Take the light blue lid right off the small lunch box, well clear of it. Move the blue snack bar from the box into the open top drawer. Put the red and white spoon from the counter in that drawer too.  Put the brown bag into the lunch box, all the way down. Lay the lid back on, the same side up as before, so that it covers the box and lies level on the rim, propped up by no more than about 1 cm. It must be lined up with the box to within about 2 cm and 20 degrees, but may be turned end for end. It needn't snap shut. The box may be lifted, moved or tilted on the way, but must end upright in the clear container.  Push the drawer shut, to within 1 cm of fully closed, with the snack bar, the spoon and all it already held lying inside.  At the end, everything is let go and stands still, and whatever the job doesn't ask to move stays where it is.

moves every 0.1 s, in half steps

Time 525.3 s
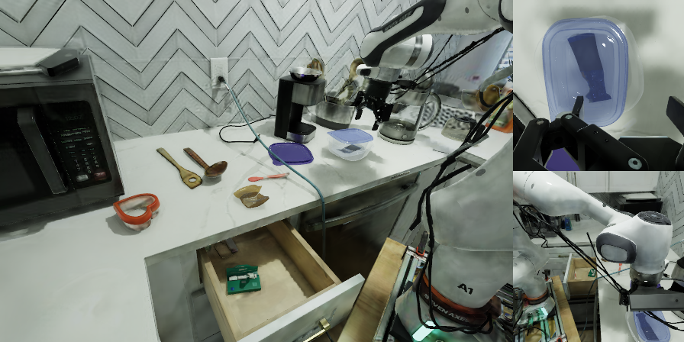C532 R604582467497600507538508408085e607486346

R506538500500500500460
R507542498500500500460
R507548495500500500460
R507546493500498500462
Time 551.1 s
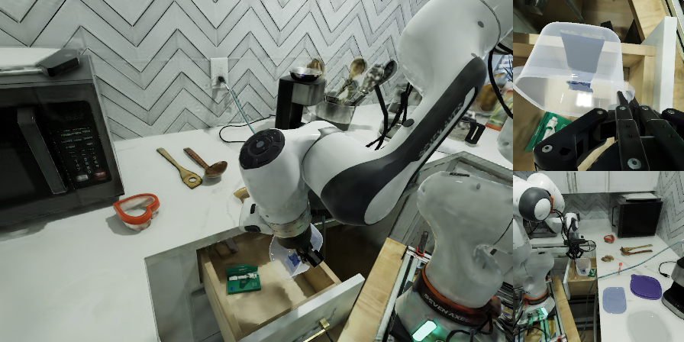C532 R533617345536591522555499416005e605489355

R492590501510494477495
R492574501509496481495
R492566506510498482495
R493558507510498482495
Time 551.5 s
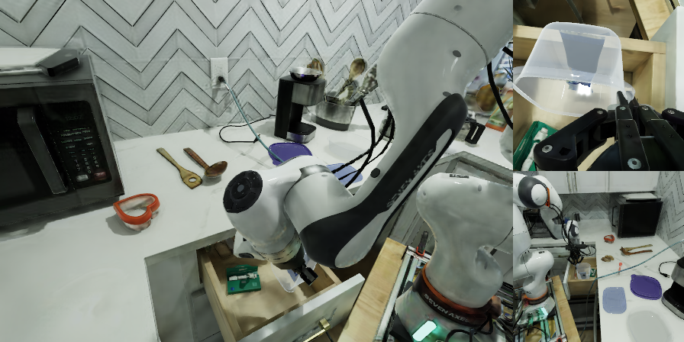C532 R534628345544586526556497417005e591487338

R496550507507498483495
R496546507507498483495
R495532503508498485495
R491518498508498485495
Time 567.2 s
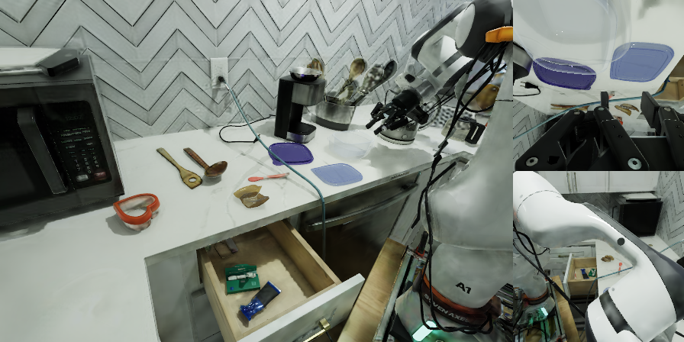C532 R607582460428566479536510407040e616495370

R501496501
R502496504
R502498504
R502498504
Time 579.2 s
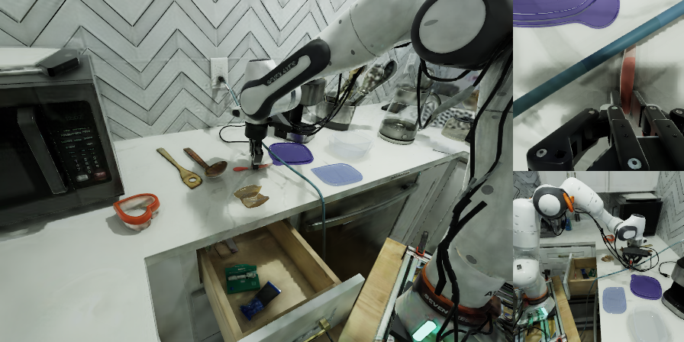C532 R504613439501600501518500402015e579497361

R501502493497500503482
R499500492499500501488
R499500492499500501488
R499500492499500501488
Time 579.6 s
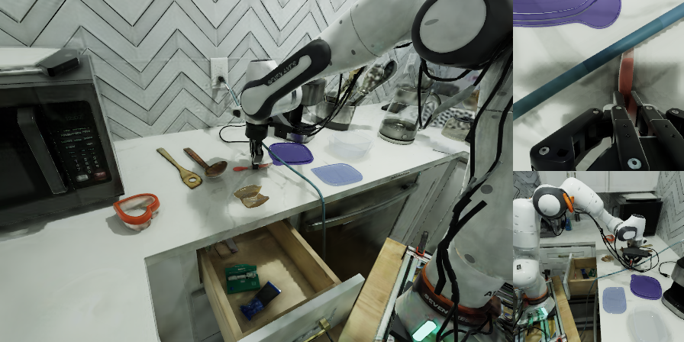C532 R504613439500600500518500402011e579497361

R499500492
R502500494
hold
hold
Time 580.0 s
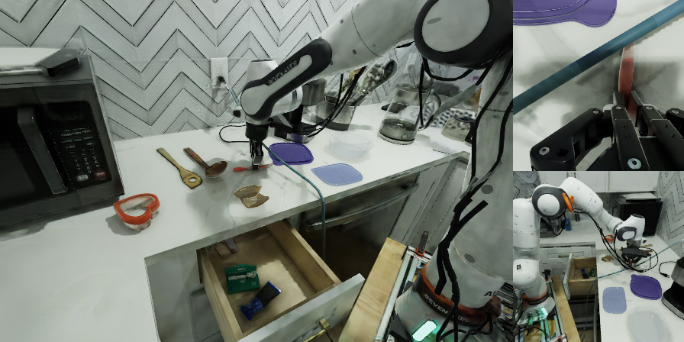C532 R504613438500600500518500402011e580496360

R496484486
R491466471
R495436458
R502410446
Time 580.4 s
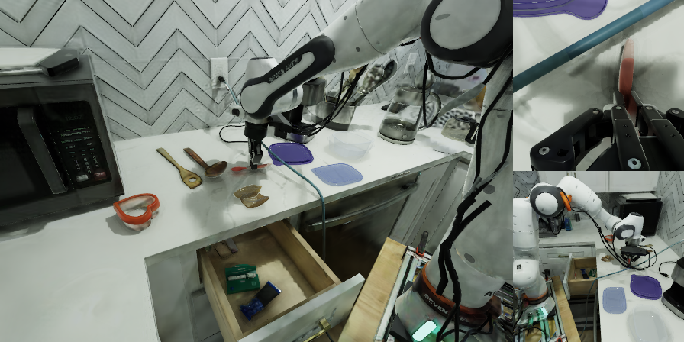C532 R502610435499600500520500402011e581495358

R512388438
R519376434
R517406451500506497490
R515442468500506497490
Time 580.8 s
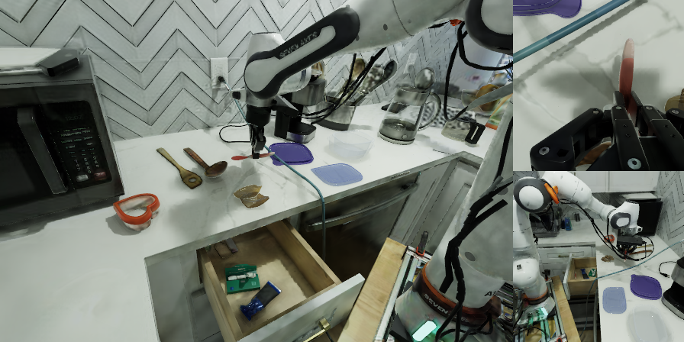C532 R504595427498600500520501402011e588490351

R510476482500506497490
R507494493498506496490
R503498497498506496490
R499496499498506496490
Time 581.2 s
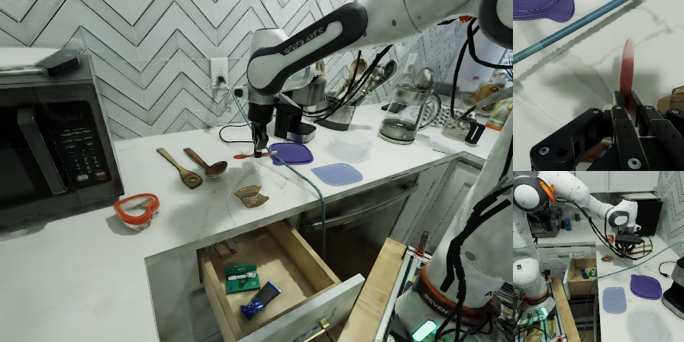C532 R505594426499600500519500402011e590489349

R497494500
R497492503
R496492507
R498494509
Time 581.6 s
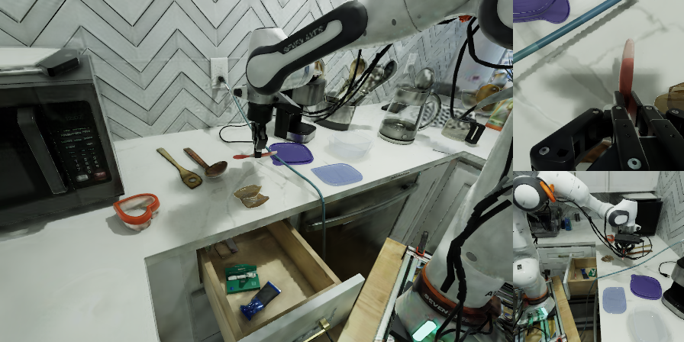C532 R505593425499600499518499402011e590489349

R498496509
R499500507
R499504504
R499506504
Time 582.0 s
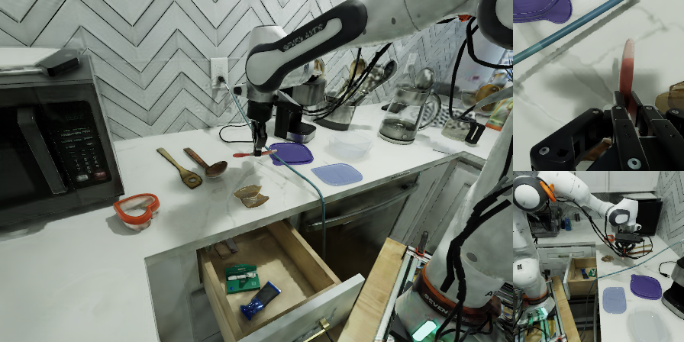C532 R505593425500600499517499402011e590489349

R500506503
R500502503
hold
hold
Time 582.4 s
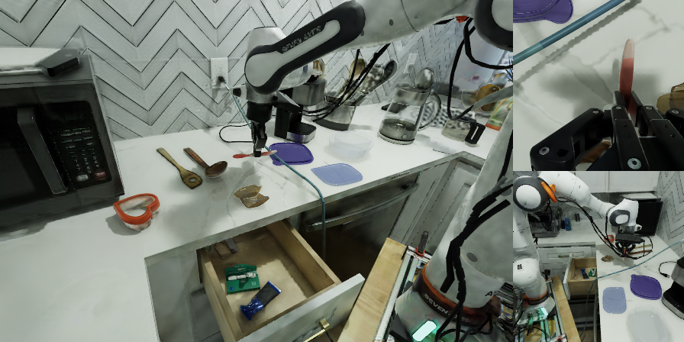C532 R505593426500600499518499402011e589489349

hold
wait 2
R512500471504512501490
R522500445508524499490
R527502430508528499490
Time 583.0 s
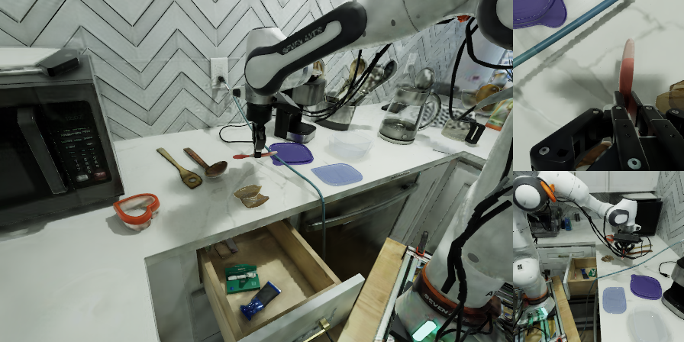C532 R505593423502600500511500401011e590489348

R536500414511532502490
R542498404513534503490
R544498414513530503490
R548498409514532505490
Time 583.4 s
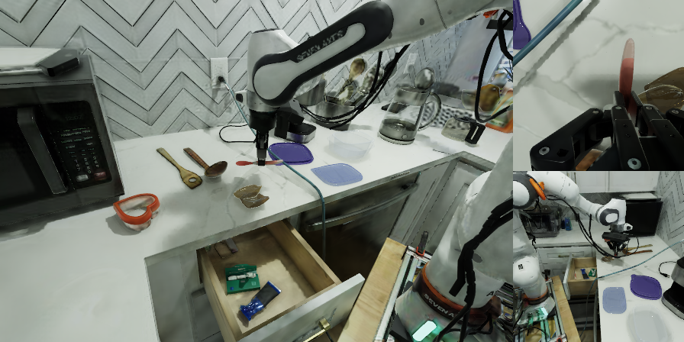C532 R508593412504600504495504400011e596486341

R550500408514536505490
R546502415514532505490
R546502412514534505490
R547502411514536505490
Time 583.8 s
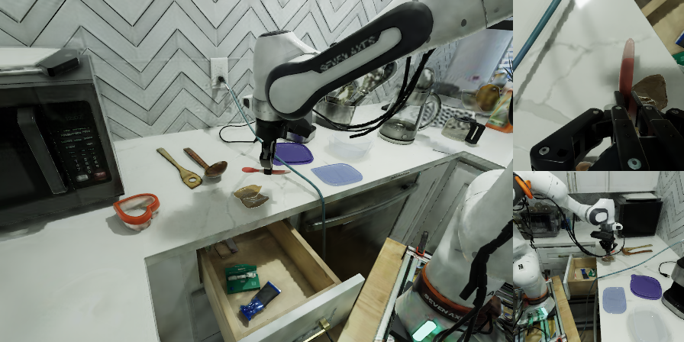C532 R513593400505600508477509403011e604485332

R545504419514532505490
R547504416514532505490
R549504415514534505490
R546504424514532505490
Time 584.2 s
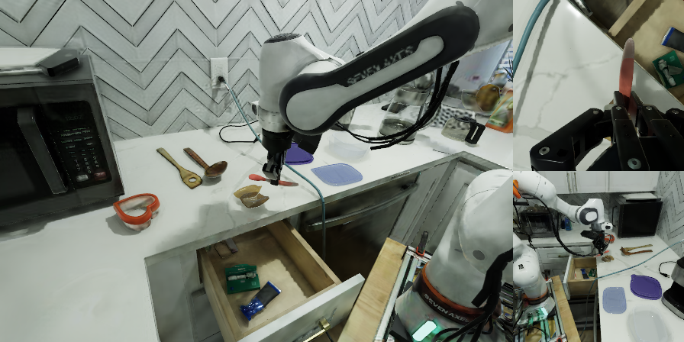C532 R517593388507599512461514409011e611485324

R548504419514534505490
R552504415514536502490
R549504421511532502490
R553504416511534502490
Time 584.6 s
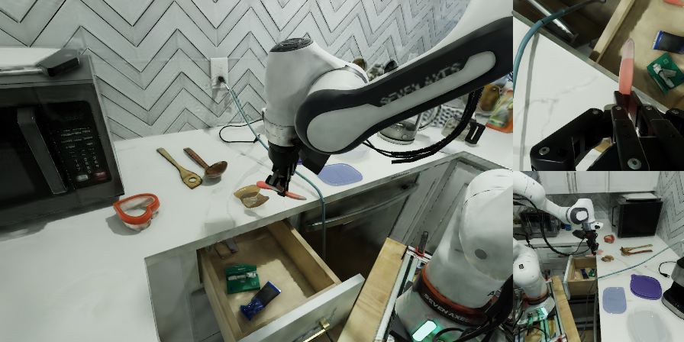C532 R521593377509598518446520418011e617487317

R554504412511538502490
R552504418509534502490
R552514415509536502490
R550522413509538502490
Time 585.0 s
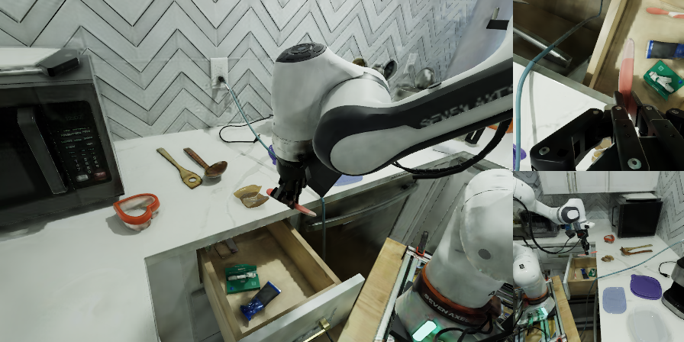C532 R526594365512597521433524430011e623489310

R545548428509536502490
R538568442507530501490
R527588473504520501490
R512602495500514503490
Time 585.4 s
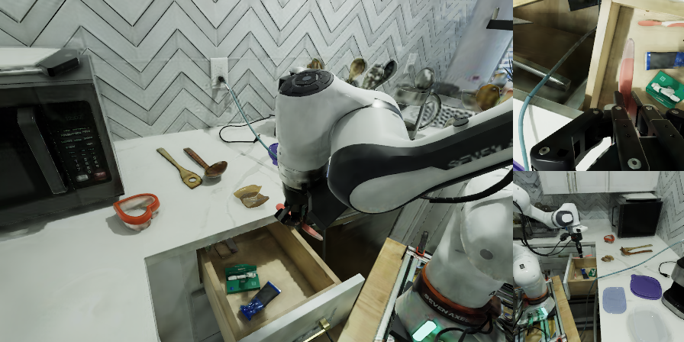C532 R530601357516596524425527440011e624490307

R504608511499508504490
R497612521497506503490
R496612526
R493612529
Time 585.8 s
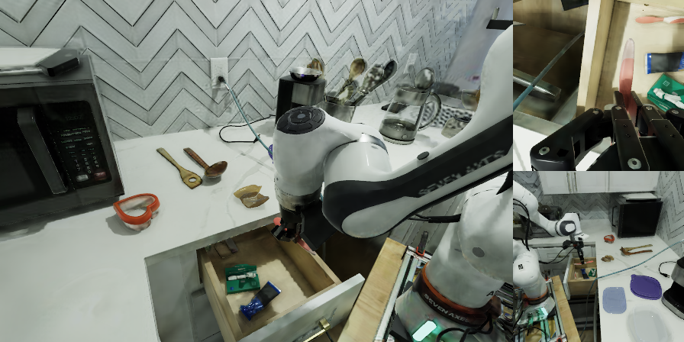C532 R529615359515596523423526442011e615488311

R496586520
R495586517
R495590517
R493598520
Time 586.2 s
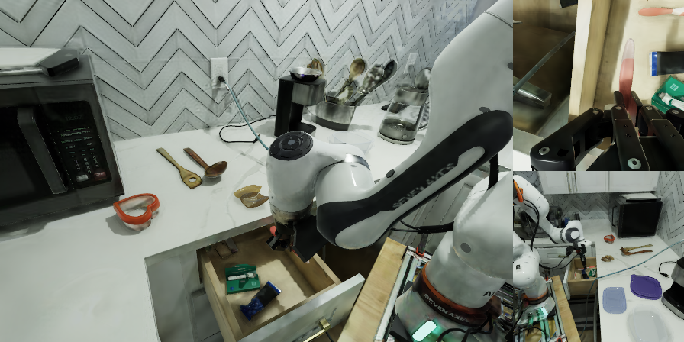C532 R528627362515596524423527442011e603486319

R494608516
R495612509494502500490
R492598501492502501490
R488598492490504502490
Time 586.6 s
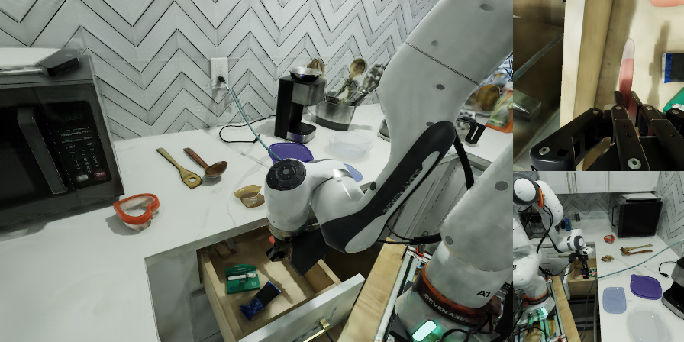C532 R529640366516595527424529443011e590487334

R485600490490504502490
R488578487490504502490
R491578486489504504490
R494576489490502502490
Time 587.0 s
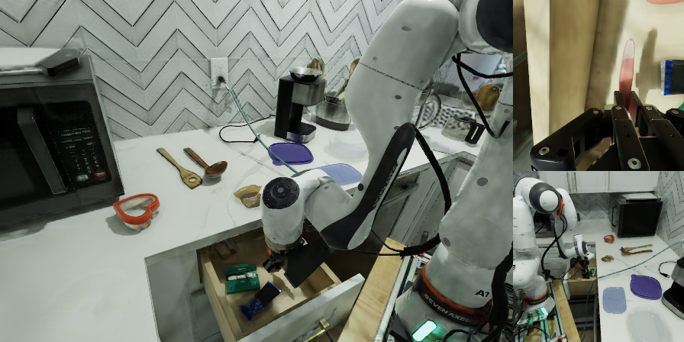C532 R527651366516595525423528443011e582492351

R495564490493502502490
R498554485494502500490
R496534483
R496518486
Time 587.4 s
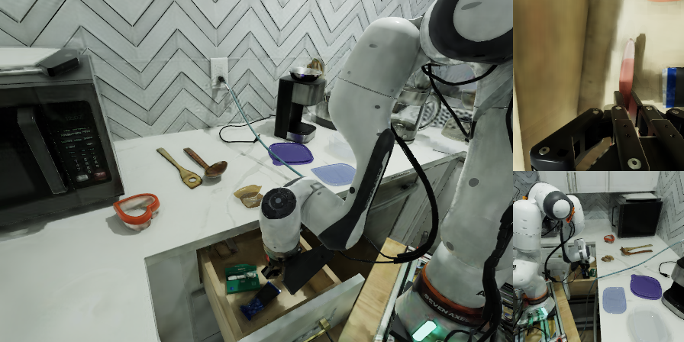C532 R527659366516596523422526443011e577497360

R498508490497500500514
R501502493499500501514
R505502494500500500514
R505500494500500500506
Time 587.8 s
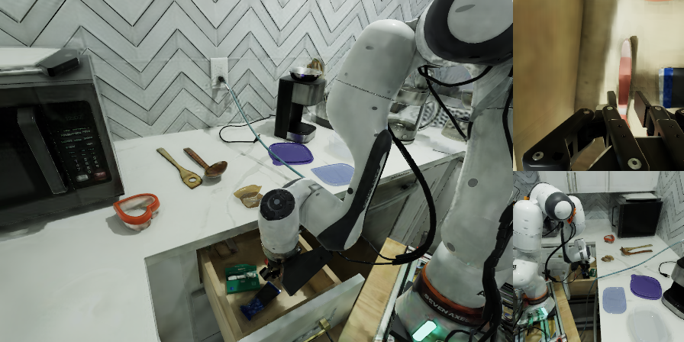C532 R526659365515596523422526443026e576498360

R505500494
R507500495
R505500497
R507500498
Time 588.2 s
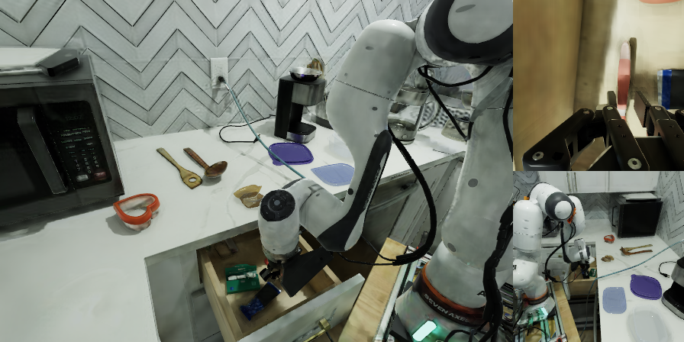C532 R527659365515596523422526443025e576498360

R504500498
hold
hold
R500466500
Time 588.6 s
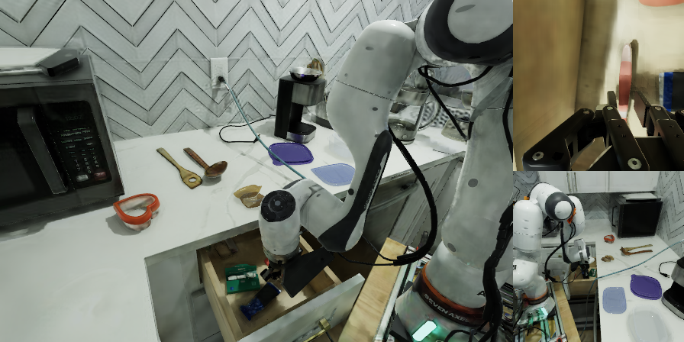C532 R527659365516596523422526443025e577497359

R500432500
R498388496497498503500
R497356497498496506500
R495342488495494514500
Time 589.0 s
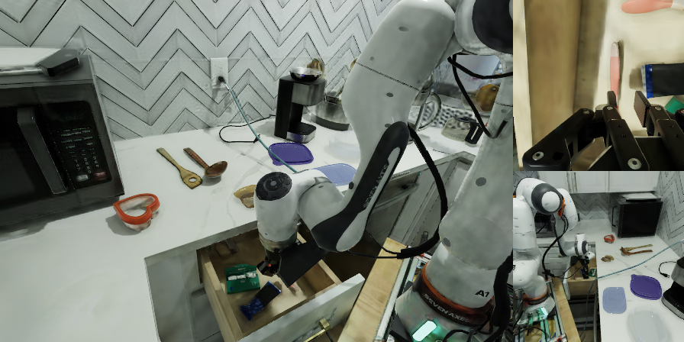C532 R524648361516597516420522444025e584491347

R494340476493494523500e651452254
R486342458488494532500e670472281
R475340438481494539500e686490320
R481376452486492533500e651500375
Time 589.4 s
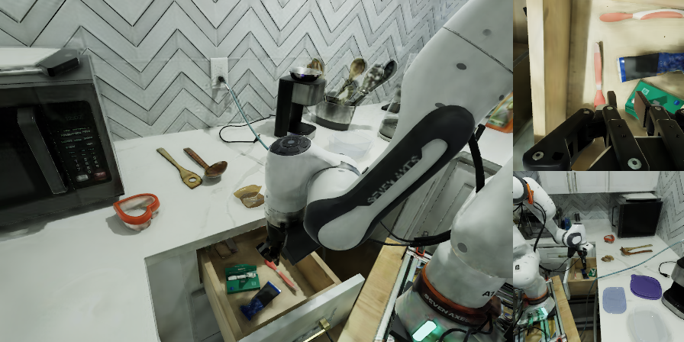C532 R520629355503600508418507443025e600486323

R495416469493492520500
R511462488498492509500
R517490496497494500500
R514502496494496498500
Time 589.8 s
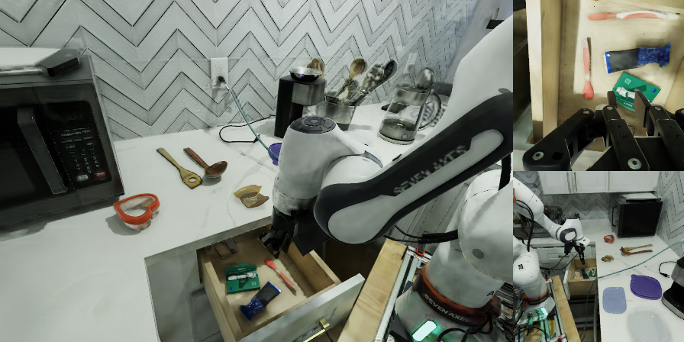C532 R520621353496600508419501442025e611486314

R510504495494496498500
R505500497
R503500497
hold
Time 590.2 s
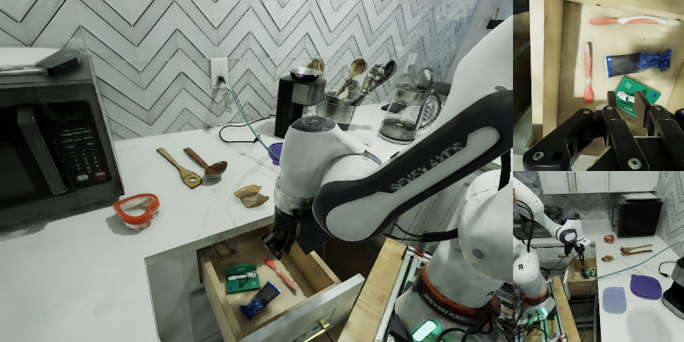C532 R521621353497600506420501440025e611486315

hold
hold
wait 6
R502498470503500500500
R506498442504500501500
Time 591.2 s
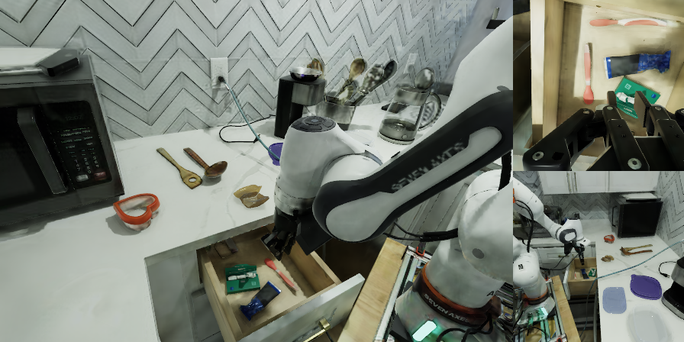C532 R521621351497600506420501440025e612487314

R510498413507502504500
R513498428507502504500
R520498429510504504500
R524498431510504504500
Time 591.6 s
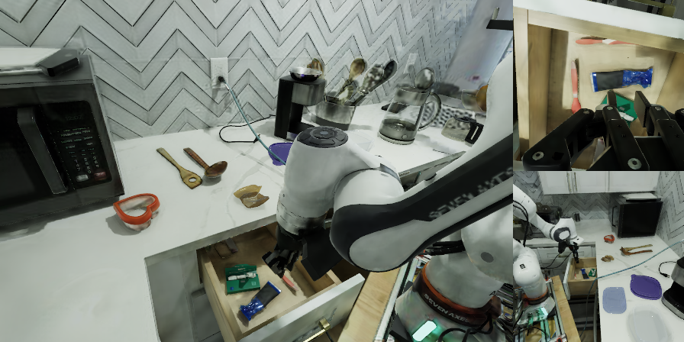C532 R521621339496600508421501439025e617488310

R525500418510506506500
R520500438509504505500
R522500436509504505500
R521500434509506505500
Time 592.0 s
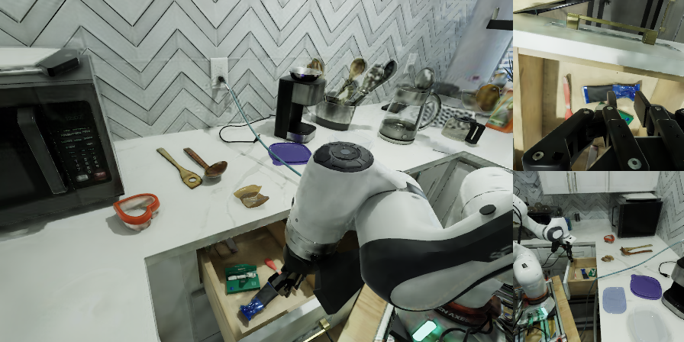C532 R523620328494599511421502439025e624490307

R521502419509506505500
R518502438509504505500
R517504435509504505500e541520475
R517504432509504505500e538520475
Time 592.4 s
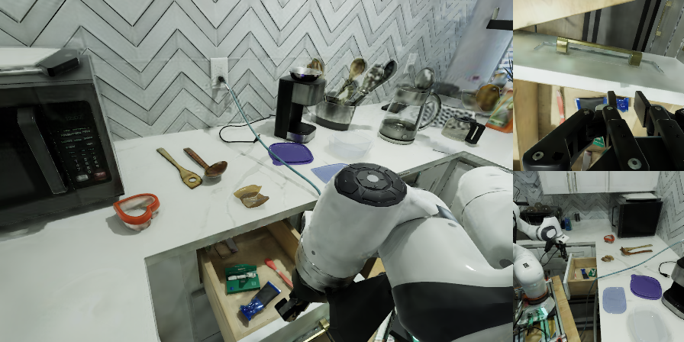C532 R525621317493599514421503439025e629492304

R517506424509506505500
R512530433509504505500
R505556443506504505500
R501556463503504505500
